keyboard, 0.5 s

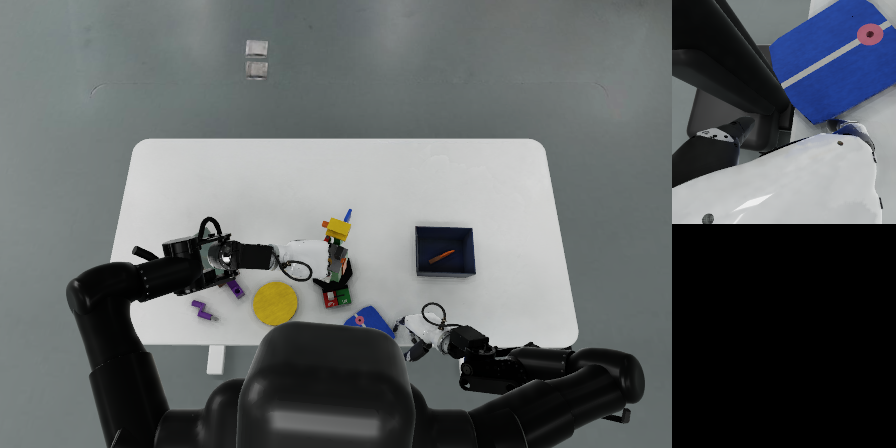R 131 1202 198, -57 77 -28, -14 25 96, 62, tips -18 107 204, -16 188 217, -32 110 174, -53 115 167, -72 125 156. L -75 1076 342, 0 100 -2, 100 0 -2, 14, tips 30 118 189, 33 169 199, 39 126 149, 60 131 142, 82 135 135. Camera 1221, -2 92 40, 100 2 0

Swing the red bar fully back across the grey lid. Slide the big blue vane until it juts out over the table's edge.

R> a3 s5 q2 z6 L> z16
